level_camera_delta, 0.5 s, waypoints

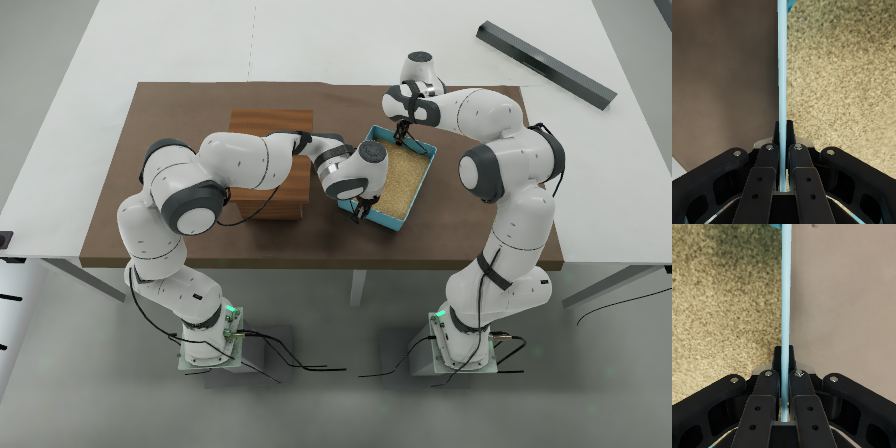R 229 1096 884, -3 100 -8, 42 9 90, 5. L 98 1095 600, 3 100 7, 43 -8 90, 5. Camera 1159, 0 89 45, 100 0 0

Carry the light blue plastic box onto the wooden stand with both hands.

R504464500501500500495 L502460504500500499495
